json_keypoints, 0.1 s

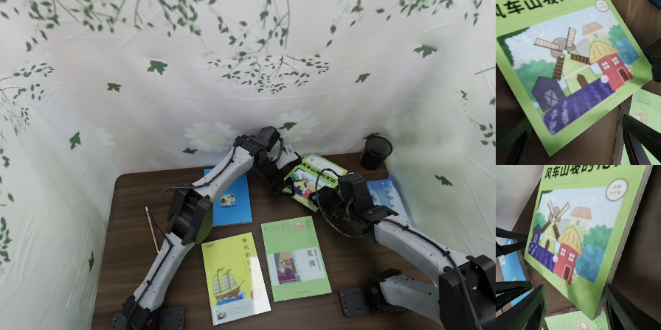R 286 -206 75, 58 35 -74, -40 -66 -63, 54. L 359 -117 62, -19 -58 -79, -88 -26 41, 84. Camera -87 30 919, 53 -3 -85, -9 -100 -2
{"right": {"points": [217.0, -248.3, 163.1, 301.3, -181.6, 98.1, 271.3, -231.0, 51.2]}, "left": {"points": [382.0, -46.9, 156.9, 313.5, -130.7, 83.5, 404.7, -103.5, 41.2]}}

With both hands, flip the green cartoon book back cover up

{"right": {"points": [223.6, -244.5, 187.2, 308.4, -169.4, 132.9, 286.1, -217.9, 81.6]}, "left": {"points": [368.3, -54.7, 178.9, 297.4, -141.1, 111.5, 387.8, -119.4, 67.1]}}
